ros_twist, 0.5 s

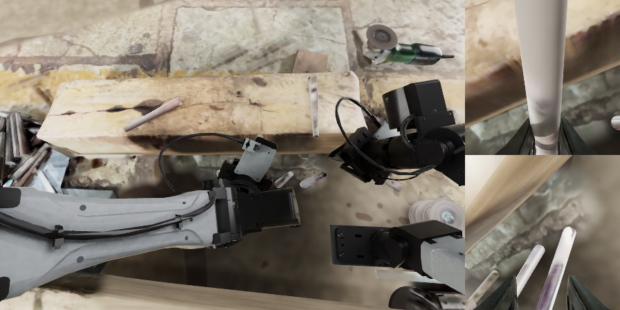R 184 -227 33, 15 28 -95, -59 -74 -31, 36. L 169 -16 33, 69 -13 -71, -30 -95 -12, 19. Camera 47 2 533, 27 3 -96, 4 -100 -2

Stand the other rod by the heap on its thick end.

right_twist: {linear: {x: 0.026, y: 0.024, z: 0.026}, angular: {x: -0.28, y: -0.29, z: 0.24}}
right_gripper: {position: 0.036}
left_twist: {linear: {x: -0.050, y: -0.013, z: -0.110}, angular: {x: -0.13, y: -0.36, z: -0.02}}
left_gripper: {position: 0.000}
